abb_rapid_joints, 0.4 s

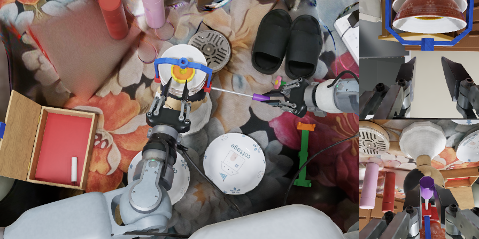R joints -132 -21 45 109 -120 -11 12, 364 -216 276, 31 63 -71, -90 44 -1, 16. L joints 21 -40 59 -137 120 -6 63, 407 -3 444, 84 -41 -35, 43 90 -3, 31. Camera 118 64 1436, 21 -5 -98, -24 -97 0
T_ROB_R: MoveAbsJ [-131.6,-20.7,45.3,108.6,-120.4,-11.2,12.1], vmax, fine, tool0;
T_ROB_R: g_MoveTo 15.8;
T_ROB_L: MoveAbsJ [21.5,-39.6,59.4,-136.6,120.3,-5.9,63.0], vmax, fine, tool0;
T_ROB_L: g_MoveTo 31.0;

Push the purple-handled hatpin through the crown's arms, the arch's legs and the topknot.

T_ROB_R: MoveAbsJ [-133.3,-23.1,47.0,109.0,-118.8,-10.9,10.4], vmax, fine, tool0;
T_ROB_R: g_MoveTo 0.0;
T_ROB_L: g_MoveTo 32.0;
